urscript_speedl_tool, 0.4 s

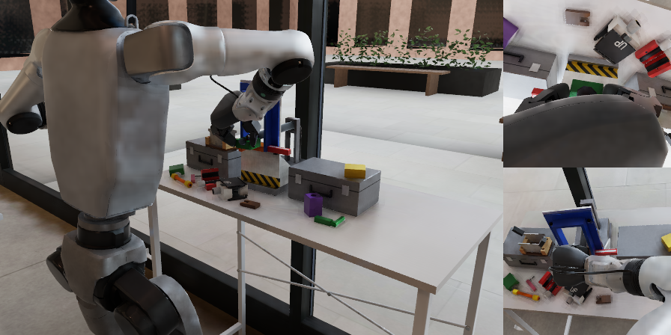R -19 239 955, 32 87 38, -86 11 49, 39, tips -26 62 129, -27 110 126, -56 47 56. L -471 242 1135, -28 82 50, -20 -56 80, 22, tips 10 63 124, 8 90 129, 44 34 51. Camera 381, 0 30 95, 100 0 0

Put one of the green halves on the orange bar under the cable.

speedl(in_tool([-0.025, -0.006, 0.019, 0.00, 0.00, 0.00]), a=5) # right
rq_move(255) # right
set_thumb([0.000, 0.000, 0.000]) # right
set_index([0.000, 0.000, 0.000]) # right
set_middle([0.000, 0.000, 0.000]) # right
speedl(in_tool([0.000, 0.000, 0.000, 0.00, 0.00, 0.00]), a=5) # left
rq_move(183) # left
set_thumb([0.000, 0.000, 0.000]) # left
set_index([0.000, 0.000, 0.000]) # left
set_middle([0.000, 0.000, 0.000]) # left
